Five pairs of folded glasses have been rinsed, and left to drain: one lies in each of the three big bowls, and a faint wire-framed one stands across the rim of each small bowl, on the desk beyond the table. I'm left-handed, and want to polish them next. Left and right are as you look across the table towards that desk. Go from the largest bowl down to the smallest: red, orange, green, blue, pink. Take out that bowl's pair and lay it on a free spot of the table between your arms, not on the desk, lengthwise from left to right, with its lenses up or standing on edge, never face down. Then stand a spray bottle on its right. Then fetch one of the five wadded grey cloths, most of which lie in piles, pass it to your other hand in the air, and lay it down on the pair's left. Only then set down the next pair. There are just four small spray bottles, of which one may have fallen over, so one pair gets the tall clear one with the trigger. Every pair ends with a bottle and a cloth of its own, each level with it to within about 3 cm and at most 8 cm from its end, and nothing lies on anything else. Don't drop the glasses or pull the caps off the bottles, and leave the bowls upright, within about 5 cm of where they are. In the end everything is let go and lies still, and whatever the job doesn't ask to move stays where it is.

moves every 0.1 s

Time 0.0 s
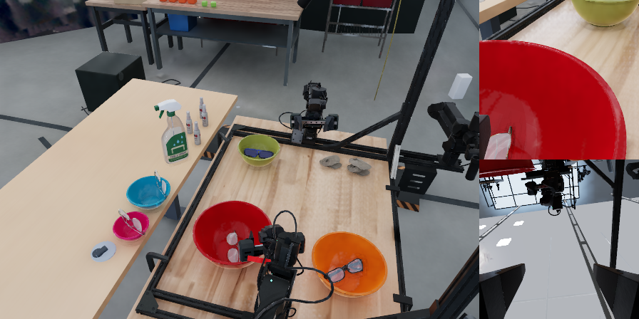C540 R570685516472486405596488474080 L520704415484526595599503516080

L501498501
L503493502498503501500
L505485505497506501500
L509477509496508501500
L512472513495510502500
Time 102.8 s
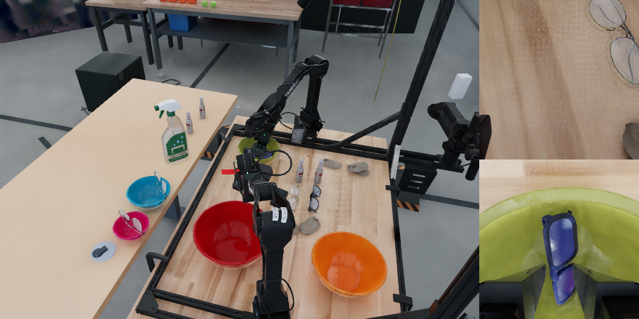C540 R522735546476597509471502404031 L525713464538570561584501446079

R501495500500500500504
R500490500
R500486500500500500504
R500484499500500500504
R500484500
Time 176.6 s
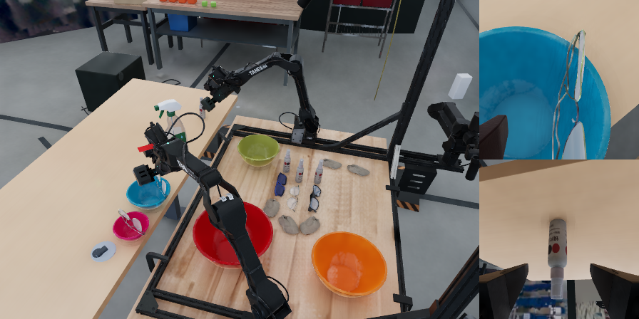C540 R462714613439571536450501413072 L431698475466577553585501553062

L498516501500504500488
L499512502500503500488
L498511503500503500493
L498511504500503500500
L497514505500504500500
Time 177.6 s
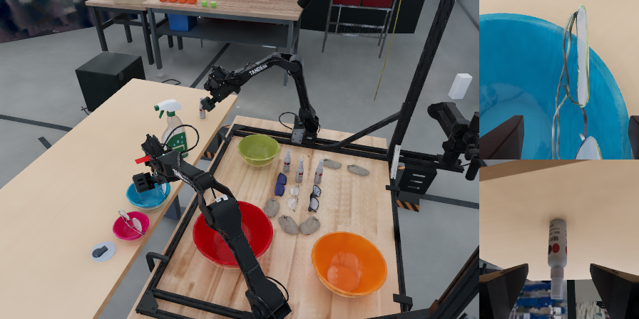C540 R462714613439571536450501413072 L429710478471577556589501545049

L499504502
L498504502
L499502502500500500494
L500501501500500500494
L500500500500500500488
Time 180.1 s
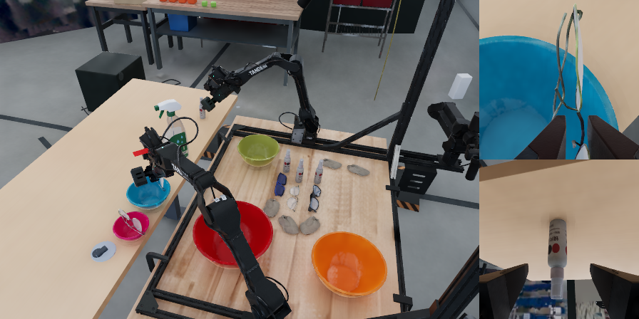C540 R462714613439571536450501413072 L429703479471577556589501545010

hold
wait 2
L505499504
L520494516502503501500
L542490533504507502500
L565484546506510502500
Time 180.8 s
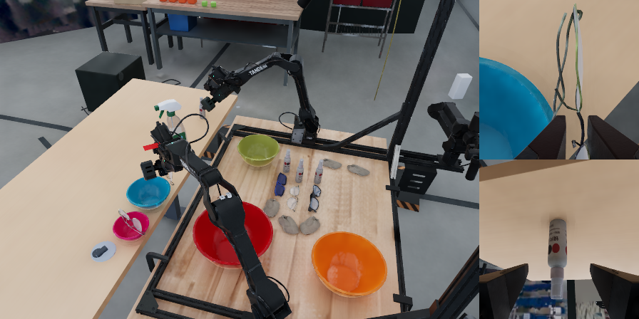C540 R462714613439571536450501413072 L440701487473575561592501539010

L586479553508513502500
L606475554509515501500
L621472550510516500500
L633469541511517499500
L641469529512518498500
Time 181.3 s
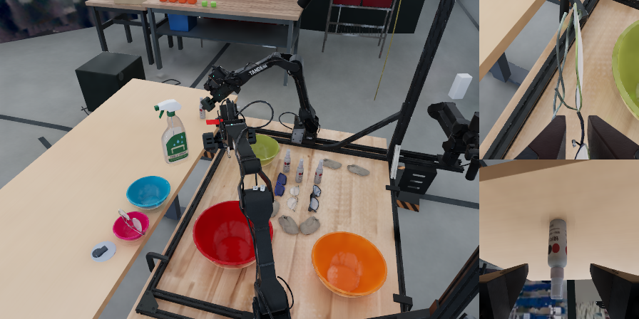C540 R462714613439571536450501413072 L497687511492563577599497513010

L642468515512519496500
L636469501511518495500
L625471489510516494500
L610474481508514494500
L590478478506512494500
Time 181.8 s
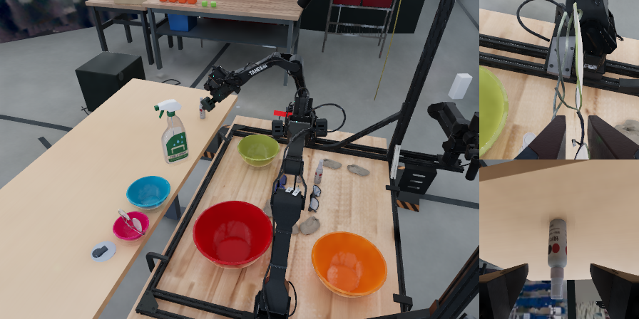C540 R462714613439571536450501413072 L561673508520548585598489483010

L566483480505509495500
L538491487503506497500
L514497494
hold
hold
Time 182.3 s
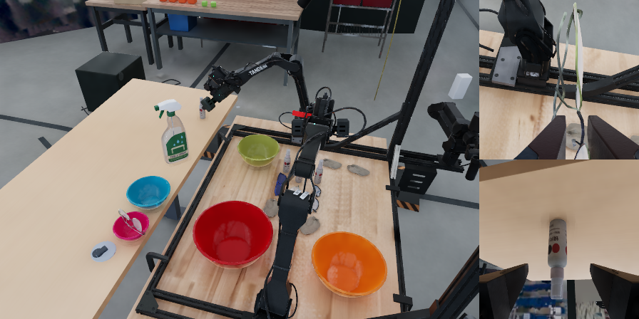C540 R462714613439571536450501413072 L574669504528544586596486476010

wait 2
L509518501496501501500
L531565501487503503500
L555616494478506507500
L564646481474508510500
L555638470475508511500
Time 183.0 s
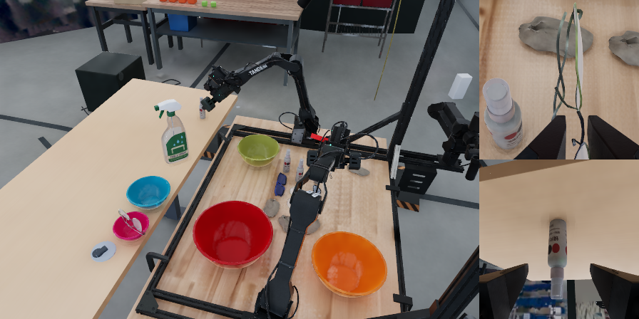C540 R462714613439571536450501413072 L594715497528569566595489471010

L534593473483505508500
L513538487493502504500
L502505499
L500498501
hold
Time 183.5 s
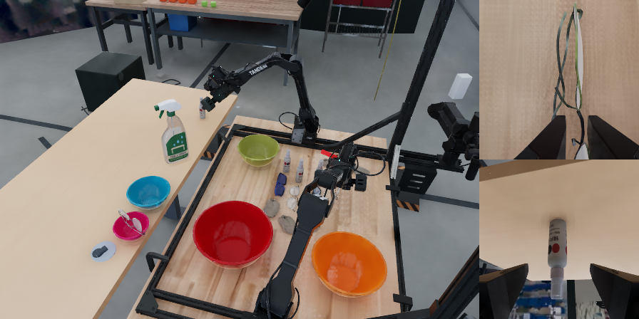C540 R462714613439571536450501413072 L600731492526577558595491470010

hold
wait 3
L500506501
L500512501
L500516500
L500512500
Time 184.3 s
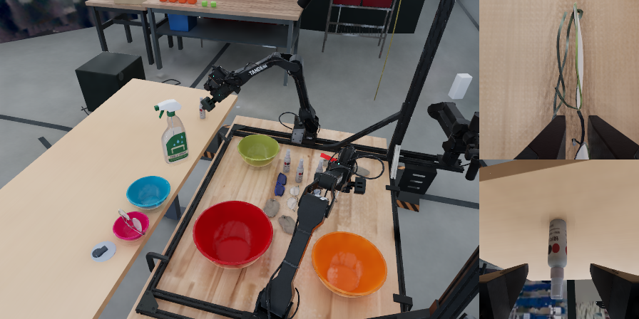C540 R462714613439571536450501413072 L600735492526577558595491470010

L500510500
L500509500
L501508500
L500506500
L500502500500500500528
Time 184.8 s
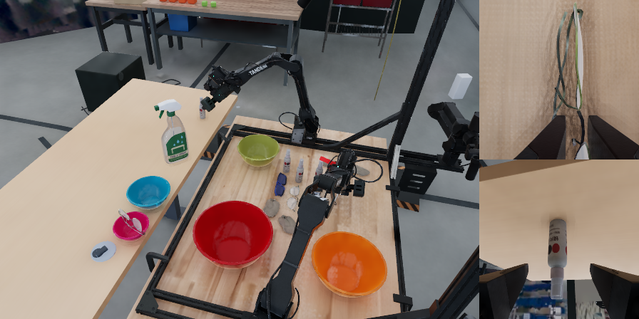C540 R462714613439571536450501413072 L600738492526577558595491470014

L500501500500500500528
L500501500500500500521
hold
hold
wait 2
L499498498
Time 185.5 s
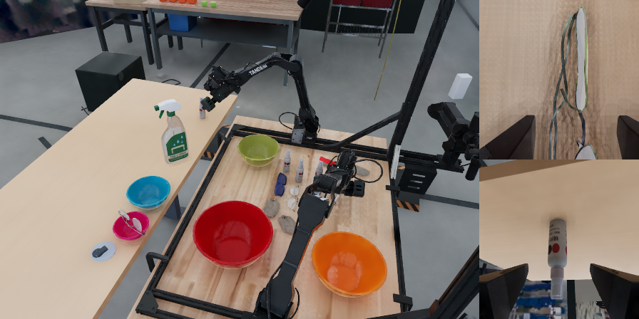C540 R462714613439571536450501413072 L599738492526577558595491470038

L498495496
L497491493500500500540
L497488492500500500540
L497488492500500500530
L497487492500500500511
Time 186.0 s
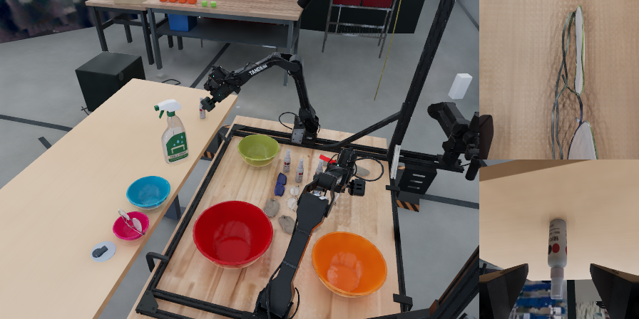C540 R462714613439571536450501413072 L598734489526577558595491470078

L496488491
L497487491
L497488492
L498493495
L500497498
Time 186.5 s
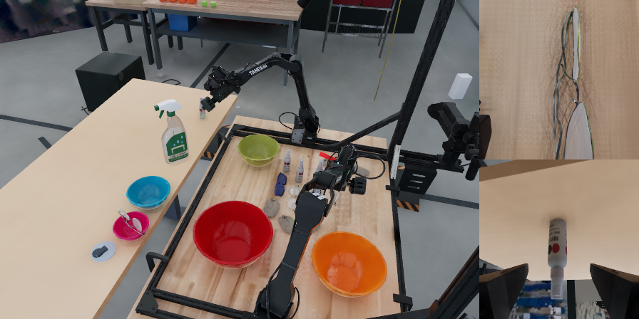C540 R462714613439571536450501413072 L597728486526577558595491469079

hold
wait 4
L499500500500501499500
L496500499501504498500
L493499497502509497500
L489498495503513495500
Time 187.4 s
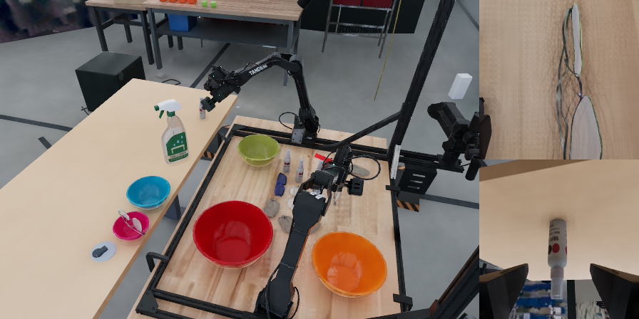C540 R462714613439571536450501413072 L594728485533576557592488462079

L486495492505517494500
L483493487508519493500
L480490483510521493500
L479489478512521493500
L479488474514521493500
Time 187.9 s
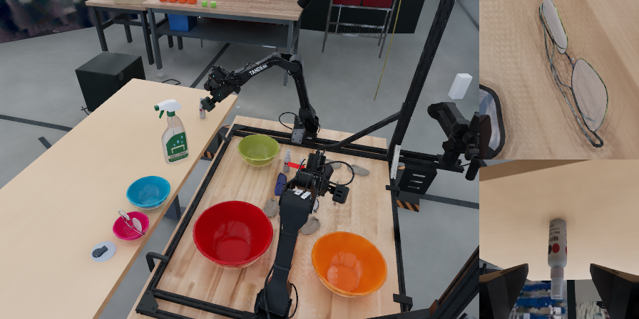C540 R462714613439571536450501413072 L585724476560562551573485433079

L480488470516521494500
L480487468516519494500
L482488468516516495500
L485490471514513496500
L490492477511510497500
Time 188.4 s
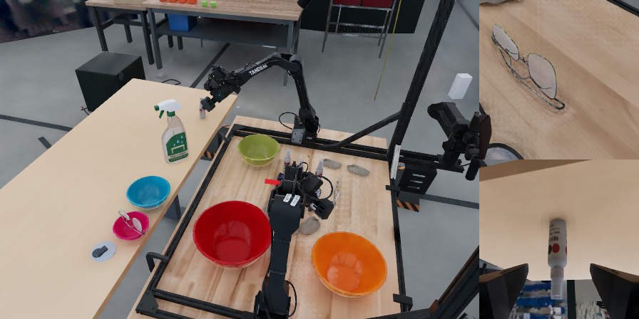C540 R462714613439571536450501413072 L576717462579542545550499413079

L494495486507506498500
L498498494503503499500
hold
hold
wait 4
R496504502500500500494
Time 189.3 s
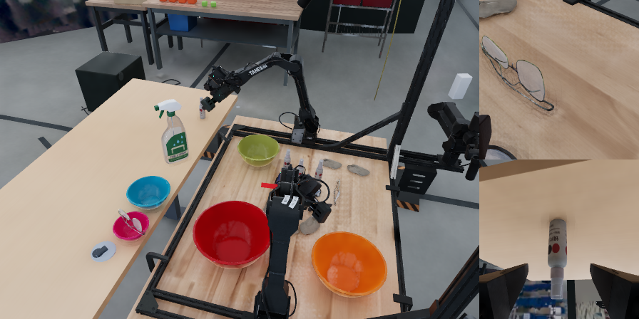C540 R462714613439571536450501413072 L575716459581539543546502411079

R492508503500500500494
R491511505500500500495
R491511505
R491510505
R491510504
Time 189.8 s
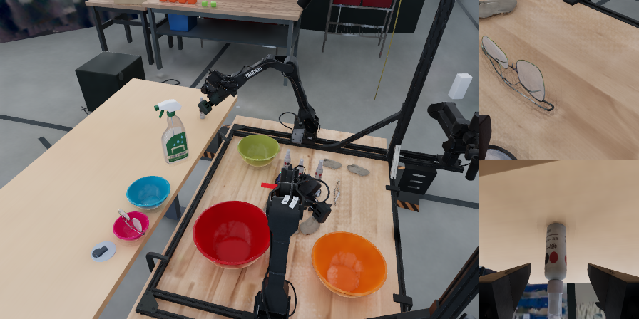C540 R458719615439571536450501413066 L575716459581539543546502411079

R493507503
R494506503
R494505503
R496504502
R497502502
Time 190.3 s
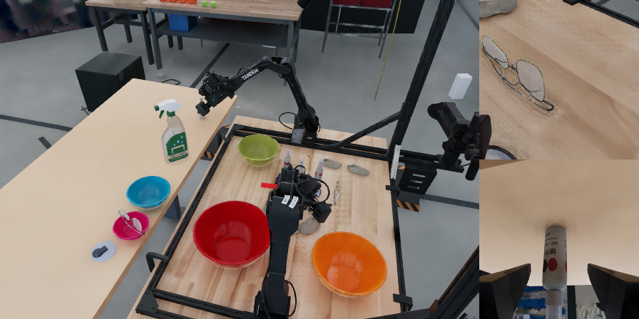C540 R455722616439571536450501413066 L575716459581539543546502411079

R497503502
R499502501500500500494
R499501500500500500494
R500500500500500500488
R500500501500500500488
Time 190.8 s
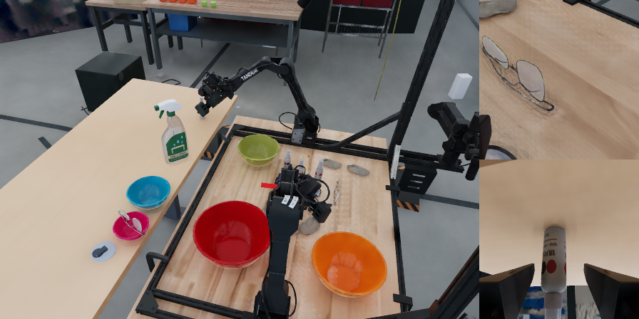C540 R455723616439571536450501413055 L575716459581539543546502411079

R501501501500500500488
R500501500500500500488
R500500500500500500488
R500499500500500500488
R501500500500500500488
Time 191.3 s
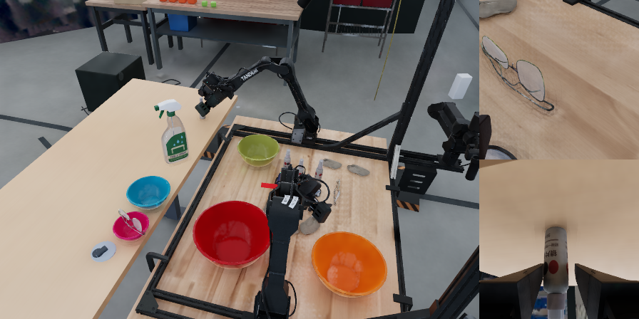C540 R455723616439571536450501413034 L575716459581539543546502411079

R500500500500500500488
R499500501500500500488
R499500500500500500488
R500500500500500500494
R500500500500500500494
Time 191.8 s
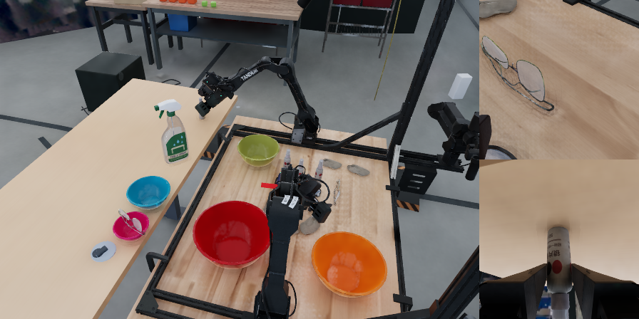C540 R455723617439571536450501413028 L575716459581539543546502411079

R501497500500500500494
R500494500500499500504
R500489501
R500485500
R500484499
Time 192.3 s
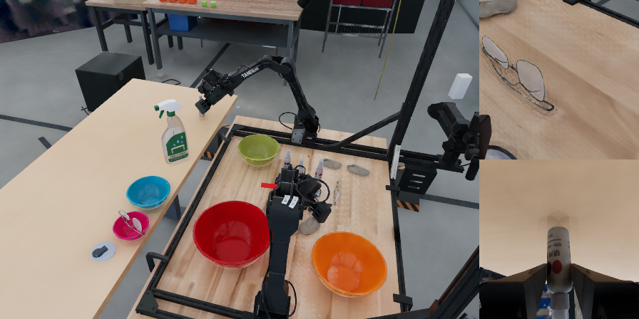C540 R455718617439571536451501413028 L575716459581539543546502411079

R500484500
R500491500
R500496500
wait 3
R500499497
R499498488500498500500
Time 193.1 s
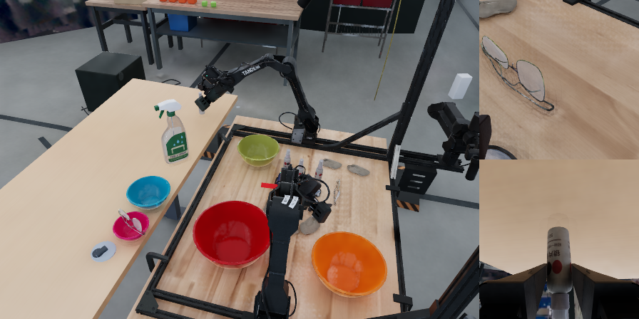C540 R455715616439571535451502413028 L575716459581539543546502411079

R498495474500495500500
R499492459500491500500
R501491446500488500500
R504489436500486500500
R509488426500484500500
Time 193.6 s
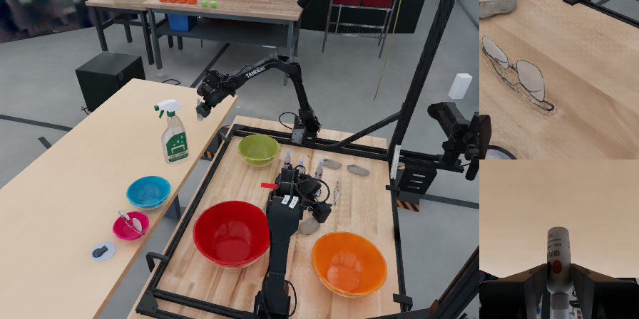C540 R455710591433571524468502405028 L575716459581539543546502411079

R515485417500482500500
R523485411500480500500
R533486407500478499500
R543487407500476499500
R553486409500475500500
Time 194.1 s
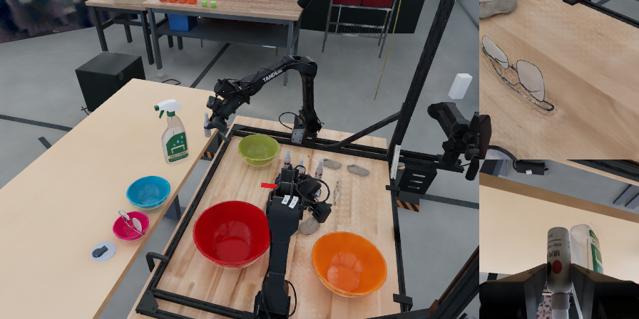C540 R470703547430571498505502400028 L575716459581539543546502411079

R562486411499473500500
R572488417500473500500
R580489426500472500500
R587491435500472500500
R591493446500471500500
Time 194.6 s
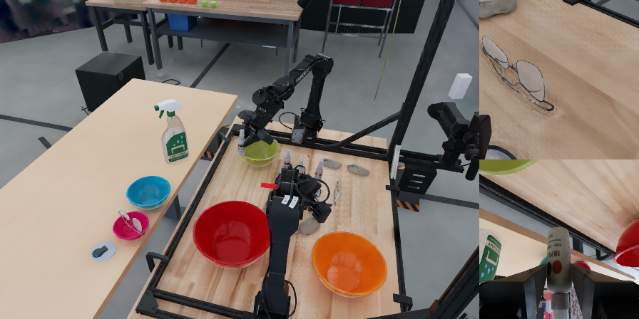C540 R508697509439571465551501414028 L575716459581539543546502411079

R595495457500471500500
R595497469501471500500
R595498479500471499500
R591500490500472500500
R587502499500472500500
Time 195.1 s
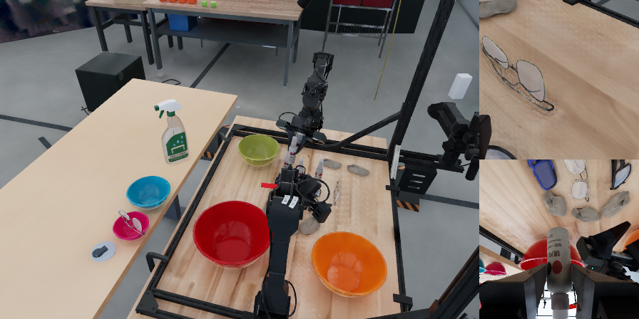C540 R554695497464571439586501449028 L575716459581539543546502411079

R582503507501473500500
R574503514500474500500
R566505519500476500500
R559507522500477500500
R552507524500479500500
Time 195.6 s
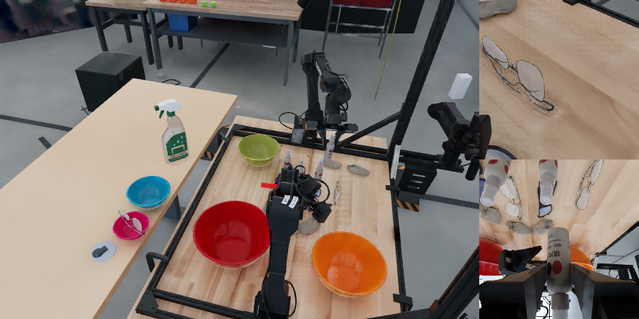C540 R588697505492571430599501490028 L575716459581539543546502411079

R544508525501481500500
R537507524501483500500
R530506521500485500500
R524506519500487500500
R518504516500490500500
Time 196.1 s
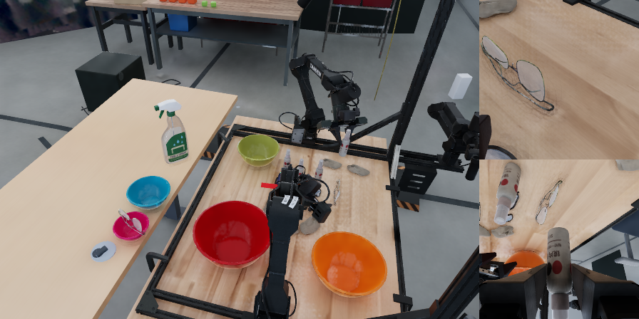C540 R603700515511571430599501517028 L575716459581539543546502411079

R513503512500492500500
R507502507500496500500
R503501502
hold
hold
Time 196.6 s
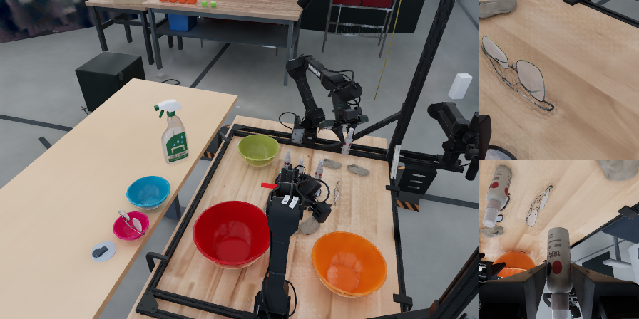C540 R606701518515571431598501522028 L575716459581539543546502411079

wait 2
R500506500
R500512500
R500515500
R500515500
R500515500
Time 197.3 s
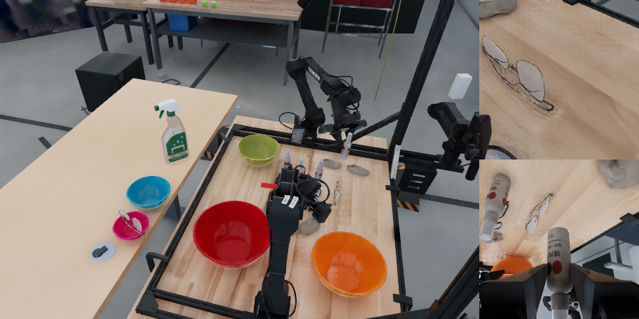C540 R606707518514571431598501522028 L575716459581539543546502411079

R500515500
R500512500
R500512500
R500513500
R500515500
